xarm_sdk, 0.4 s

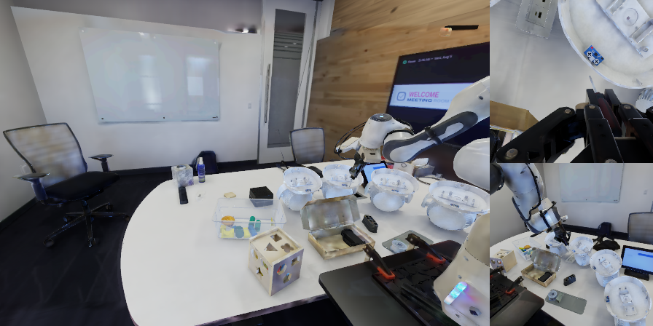R 570 -189 257, 35 -19 -92, 26 -92 30, 14. Camera -150 634 655, 89 -29 -35, -29 -96 3
arm.set_servo_cartesian([570.2, -188.9, 256.7, 162.1, -15.7, 21.0])
arm.set_gripper_position(132)

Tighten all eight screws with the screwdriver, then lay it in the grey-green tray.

arm.set_servo_cartesian([570.2, -188.3, 262.6, 162.1, -16.4, 21.9])
arm.set_gripper_position(0)
